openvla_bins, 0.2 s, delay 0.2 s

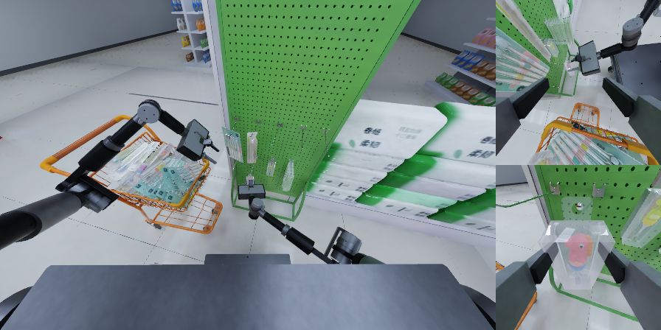R 15 102 921, -5 -46 89, 100 -4 3, 46. L -152 -44 649, 56 49 67, -6 83 -56, 64. Base. Camera 1358, 0 -64 -77

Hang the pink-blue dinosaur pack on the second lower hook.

130 127 130 128 129 128 120 128 128 128 128 128 128 199 128 128 128
